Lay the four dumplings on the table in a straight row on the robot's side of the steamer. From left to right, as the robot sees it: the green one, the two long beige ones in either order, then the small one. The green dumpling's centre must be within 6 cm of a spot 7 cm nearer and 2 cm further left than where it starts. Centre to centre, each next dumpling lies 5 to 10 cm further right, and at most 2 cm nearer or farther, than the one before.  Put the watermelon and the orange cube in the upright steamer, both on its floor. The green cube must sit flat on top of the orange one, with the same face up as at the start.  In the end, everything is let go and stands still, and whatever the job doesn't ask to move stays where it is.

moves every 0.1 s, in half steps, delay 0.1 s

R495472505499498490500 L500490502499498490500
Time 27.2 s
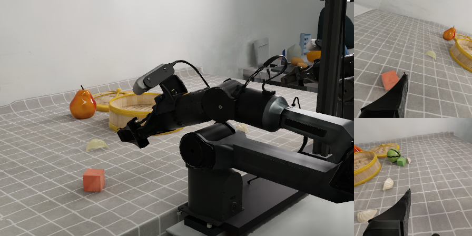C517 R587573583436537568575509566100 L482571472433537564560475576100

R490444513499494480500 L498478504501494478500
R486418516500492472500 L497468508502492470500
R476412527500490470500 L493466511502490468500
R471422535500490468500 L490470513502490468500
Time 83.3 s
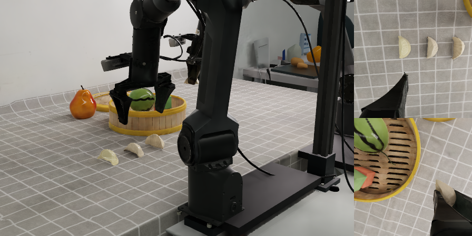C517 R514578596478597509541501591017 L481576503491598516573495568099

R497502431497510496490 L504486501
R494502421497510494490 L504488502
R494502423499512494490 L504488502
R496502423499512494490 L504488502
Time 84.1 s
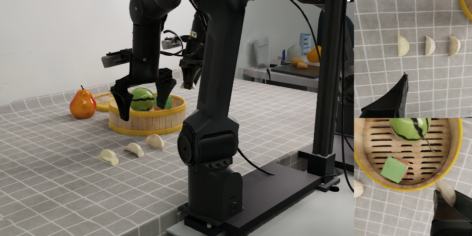C517 R511576572482598509550501586017 L482574503493598518573493568099

R489500426500512498490
R489502426500512498490
R487510428502512498490
R487518428502512498490
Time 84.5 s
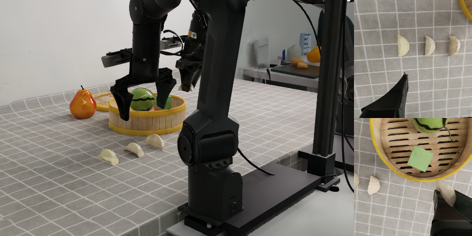C517 R509575559482598511555501583017 L482574503493598518573493568099

R487528430502512498490
R489532432502512498490
R488542436502512498490
R488550440502512498490
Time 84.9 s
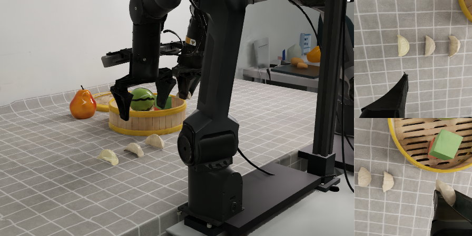C517 R507577547482598513560501580017 L482574503493598518573493568099

R488560452502514500490
R485568462502514502490
R487570476501516504490
R494572487502516502490
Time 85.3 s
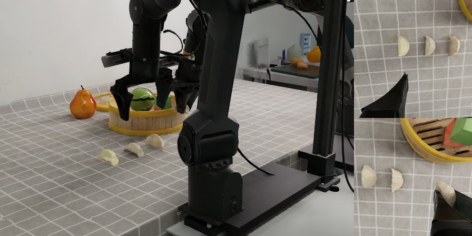C517 R505586539483597515567501574017 L482574503493598518573493568099

R499556494502512500490
R498550498502508500490
R500546500
R500544500500504498490
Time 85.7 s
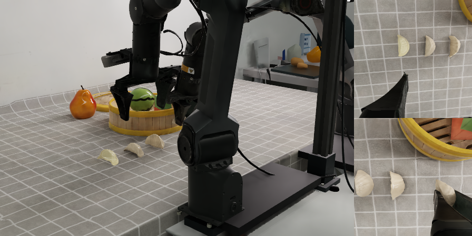C517 R505592538483597516571501570017 L482574503493598518573493568099

R502542500
R502540500
R502538500
R502532502
